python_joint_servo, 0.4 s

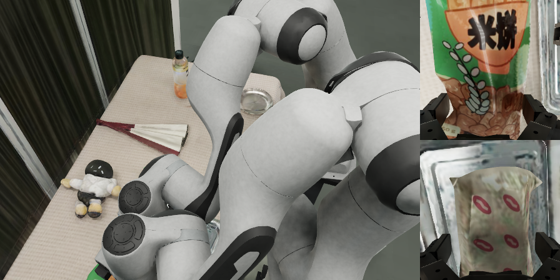R joints 37 30 18 -117 -20 133 34, 334 183 49, -3 -21 -98, -18 -96 21, 85. L joints 33 -23 -17 -171 -13 148 -5, 296 357 132, 0 0 -100, -20 -98 0, 74. Camera 93 534 987, 20 -59 -78, -95 -32 0
right.servo_j([0.641, 0.522, 0.306, -2.035, -0.346, 2.314, 0.587])
right.gripper.move(0.085)
left.servo_j([0.581, -0.399, -0.297, -2.982, -0.218, 2.591, -0.089])
left.gripper.move(0.074)

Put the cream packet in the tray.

right.servo_j([0.581, 0.273, 0.361, -2.094, -0.232, 2.136, 0.475])
